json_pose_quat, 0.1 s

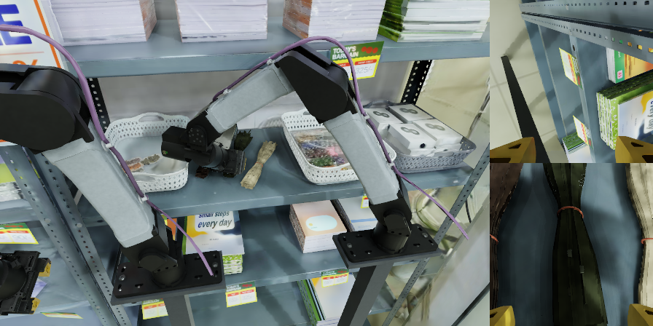R 303 82 54, 70 -32 -64, -41 -91 1, 58. L 26 488 -6, 41 -2 -91, 90 -17 41, 39. Camera -348 139 521, 80 -13 -59, -16 -99 0
{"right": {"position": [0.303, 0.082, 0.054], "rotation": [0.095, 0.886, -0.188, 0.413], "gripper": 0.058}, "left": {"position": [0.026, 0.488, -0.006], "rotation": [0.144, 0.749, 0.628, 0.152], "gripper": 0.039}}

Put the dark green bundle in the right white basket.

{"right": {"position": [0.302, 0.083, 0.053], "rotation": [0.094, 0.888, -0.186, 0.410]}, "left": {"position": [0.026, 0.479, 0.004], "rotation": [0.201, 0.746, 0.614, 0.159], "gripper": 0.040}}
